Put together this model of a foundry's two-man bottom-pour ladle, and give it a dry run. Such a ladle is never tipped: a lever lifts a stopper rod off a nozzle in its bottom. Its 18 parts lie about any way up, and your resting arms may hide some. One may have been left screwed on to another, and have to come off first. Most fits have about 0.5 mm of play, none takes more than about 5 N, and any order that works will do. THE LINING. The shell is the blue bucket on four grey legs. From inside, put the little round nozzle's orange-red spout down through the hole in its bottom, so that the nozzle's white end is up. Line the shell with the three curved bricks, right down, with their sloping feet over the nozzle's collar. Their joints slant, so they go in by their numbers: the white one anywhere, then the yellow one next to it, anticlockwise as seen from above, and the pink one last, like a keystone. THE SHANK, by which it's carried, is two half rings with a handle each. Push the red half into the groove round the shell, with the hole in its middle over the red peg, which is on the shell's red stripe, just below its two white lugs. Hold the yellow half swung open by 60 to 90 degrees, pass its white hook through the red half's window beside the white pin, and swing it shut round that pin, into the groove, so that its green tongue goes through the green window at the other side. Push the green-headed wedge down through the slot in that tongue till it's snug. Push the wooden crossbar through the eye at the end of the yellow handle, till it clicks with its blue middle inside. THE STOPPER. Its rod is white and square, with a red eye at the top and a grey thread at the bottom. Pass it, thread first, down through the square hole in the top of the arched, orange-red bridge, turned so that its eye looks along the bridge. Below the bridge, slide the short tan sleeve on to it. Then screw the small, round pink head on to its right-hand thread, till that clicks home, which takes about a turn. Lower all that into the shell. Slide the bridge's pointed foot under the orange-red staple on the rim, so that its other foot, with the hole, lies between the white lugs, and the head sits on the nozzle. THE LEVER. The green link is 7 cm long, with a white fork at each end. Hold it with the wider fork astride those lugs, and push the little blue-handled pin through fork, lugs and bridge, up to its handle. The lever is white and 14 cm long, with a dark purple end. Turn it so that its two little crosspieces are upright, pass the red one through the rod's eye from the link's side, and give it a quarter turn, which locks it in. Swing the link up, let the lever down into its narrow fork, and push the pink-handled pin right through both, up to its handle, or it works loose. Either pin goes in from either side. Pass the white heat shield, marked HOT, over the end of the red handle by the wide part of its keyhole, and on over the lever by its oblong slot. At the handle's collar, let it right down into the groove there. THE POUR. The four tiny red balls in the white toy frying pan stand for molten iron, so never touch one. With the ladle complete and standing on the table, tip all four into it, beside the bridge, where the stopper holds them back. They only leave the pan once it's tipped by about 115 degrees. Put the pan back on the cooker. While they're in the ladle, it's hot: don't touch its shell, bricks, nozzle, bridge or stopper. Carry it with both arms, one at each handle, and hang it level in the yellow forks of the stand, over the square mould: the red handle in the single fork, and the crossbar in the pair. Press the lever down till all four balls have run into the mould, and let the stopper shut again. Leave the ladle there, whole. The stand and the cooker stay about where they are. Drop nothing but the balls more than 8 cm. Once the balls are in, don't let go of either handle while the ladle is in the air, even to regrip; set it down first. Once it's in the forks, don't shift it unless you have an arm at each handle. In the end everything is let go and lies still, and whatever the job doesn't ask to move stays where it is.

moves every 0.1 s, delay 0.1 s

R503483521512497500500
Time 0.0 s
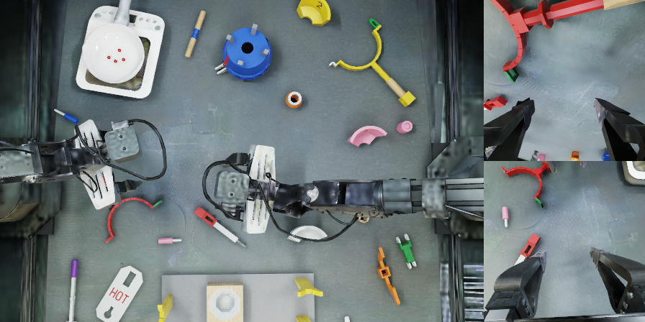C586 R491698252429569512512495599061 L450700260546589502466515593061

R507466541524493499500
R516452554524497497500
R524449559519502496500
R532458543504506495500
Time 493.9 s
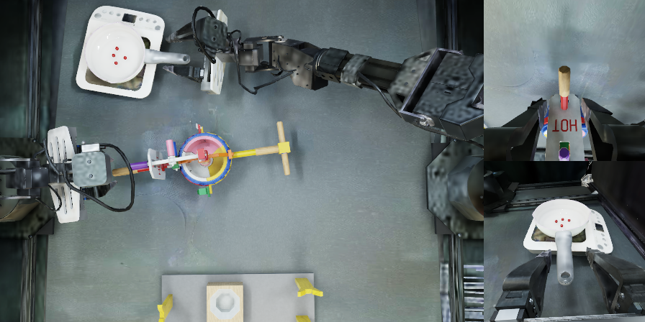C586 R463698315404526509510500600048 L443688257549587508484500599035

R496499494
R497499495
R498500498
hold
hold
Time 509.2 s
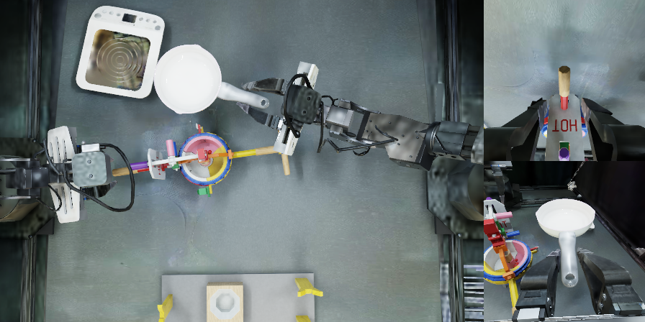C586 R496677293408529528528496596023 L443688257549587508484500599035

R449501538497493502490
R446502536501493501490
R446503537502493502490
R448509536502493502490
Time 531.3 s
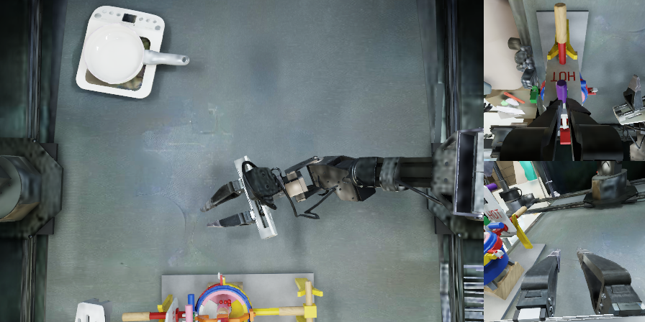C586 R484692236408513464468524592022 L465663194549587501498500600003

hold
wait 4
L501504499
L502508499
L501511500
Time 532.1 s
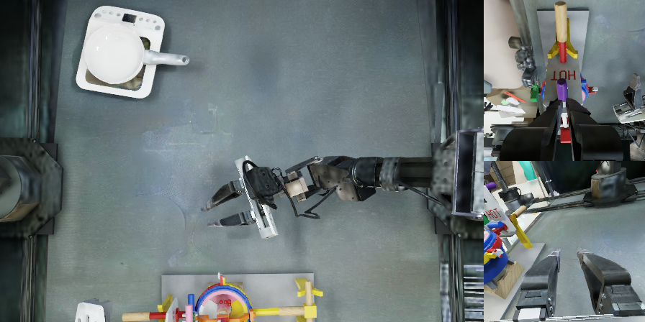C586 R484693236407513464468524592022 L466662194550586500498501600003

L500513501
L499514502
L499514502
L498515502
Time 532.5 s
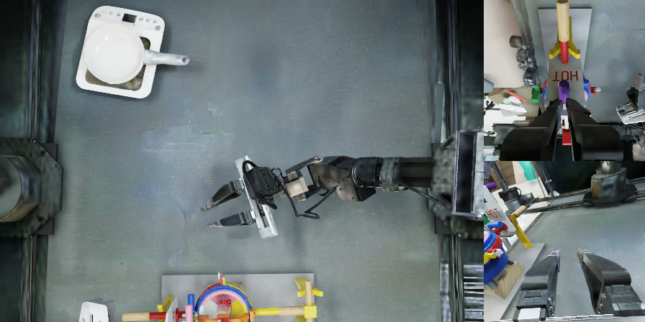C586 R484693236407513464468524592022 L466664194551586500499501600003

L498515502
L498514502
L498513502
L498511502
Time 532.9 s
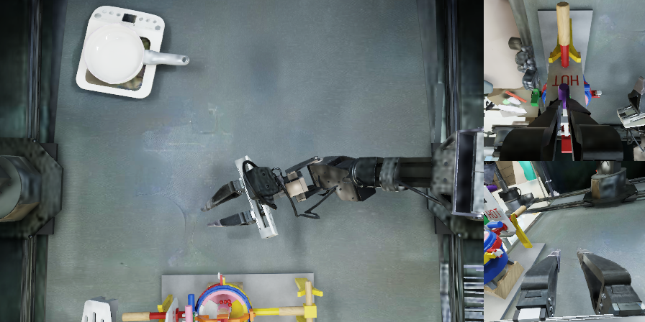C586 R484693236407513464468524592022 L466666194551586500499501600003

L498509502
L497508502
L497508502
L498508502
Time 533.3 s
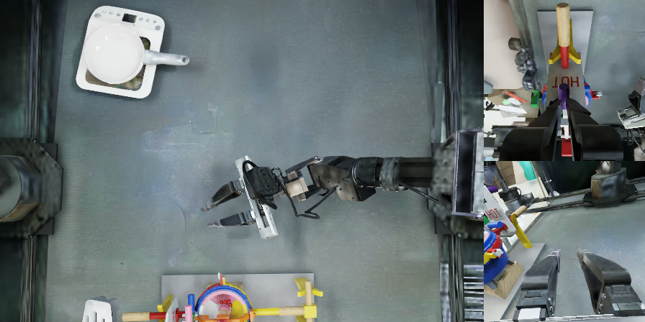C586 R484693236407513464468524592022 L466667194551586500499501600003

L498506502
L498504501
L499502501
hold
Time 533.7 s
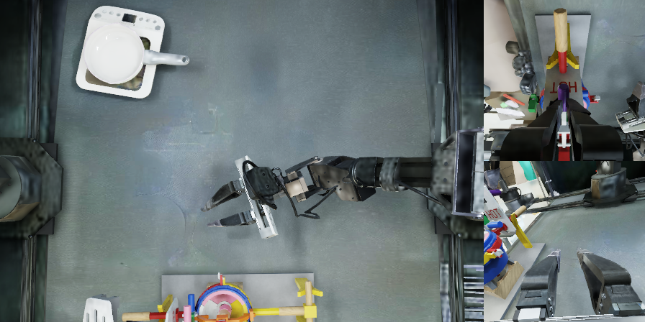C586 R484693236407513464468524592022 L466668194550587501498500600003

hold
hold
hold
hold
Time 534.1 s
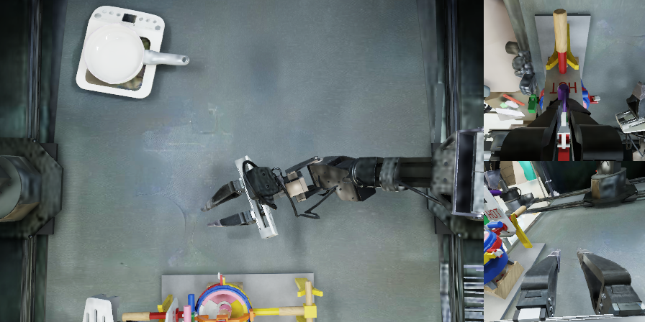C586 R484693236407513464468524592022 L466669194550587501498500600003

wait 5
R495500494503498498500
R491499488506496496500
R487498483508495495500
R485493480508494495500
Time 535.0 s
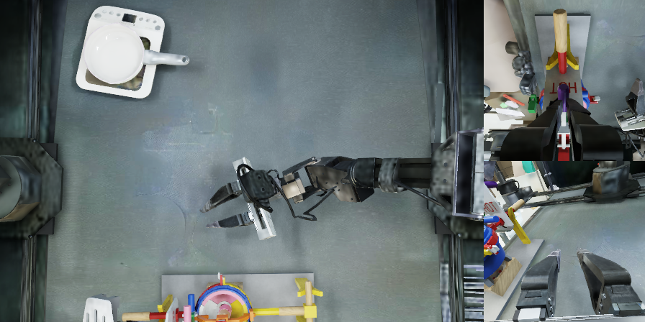C586 R483695234409521463467520592022 L466669194550587501498500600003

R488490486506496498500
R492490493503498500500
R496490498
R496490498
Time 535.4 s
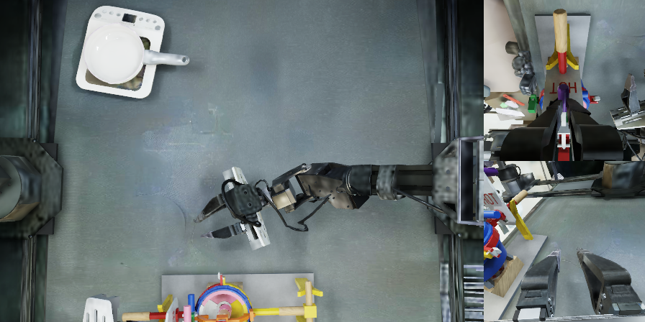C586 R481695230412526461464517592022 L466669194550587501498500600003

R496489498
R496489499
R497491499
R498495499
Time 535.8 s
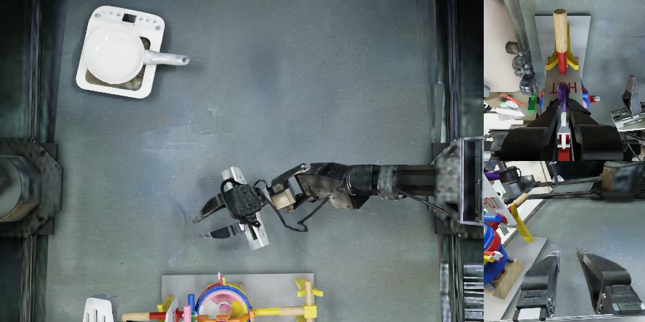C586 R480693230411525461464516592022 L466669194550587501498500600003

R499498499
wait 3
L500497500
L500494500
L500491500
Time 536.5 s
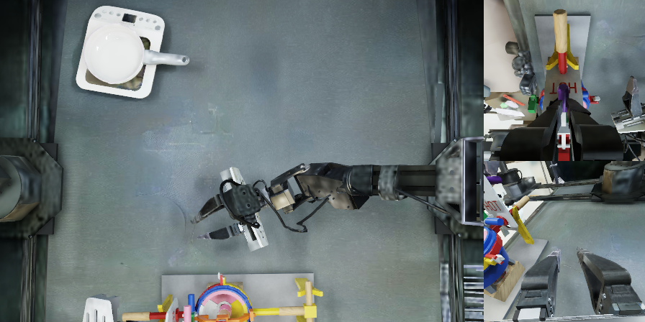C586 R480693230411524461464516592022 L465669195549587502498499600003

L501488498
L502485498
L502482498
L498476499
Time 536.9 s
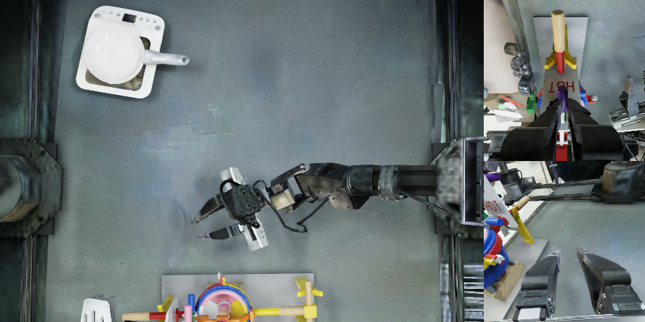C586 R480693230411524461464516592022 L465667195548587502497499600003

L494468501
L482468504498501498537
L471471506498502498537
L463474507498502498525
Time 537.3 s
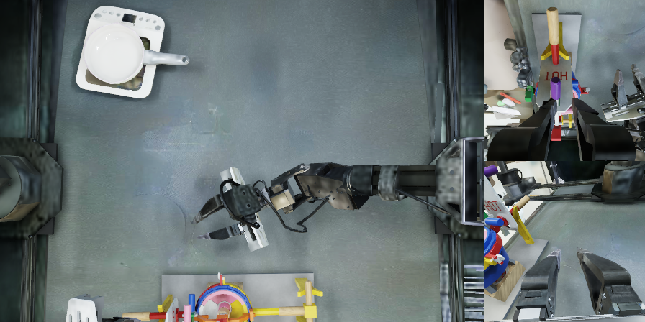C586 R480693230411524461464516592022 L462659197549587502496499600024

L461478509499501499506
L474486507
L488493503
L496499500
